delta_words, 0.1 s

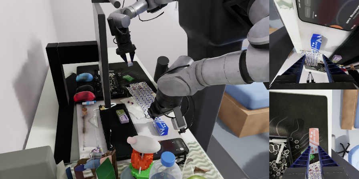R -28 494 1166, 18 95 24, 96 -22 19, 27. L 114 507 635, -2 91 41, -92 14 -37, 62. Camera 574, 1 51 86, 100 -1 0

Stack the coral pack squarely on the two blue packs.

R right 3 up 2 near 9 tipnear 1 ccw 3 tipright 1 close 27 L up 1 near 3 tipaway 0 open 1
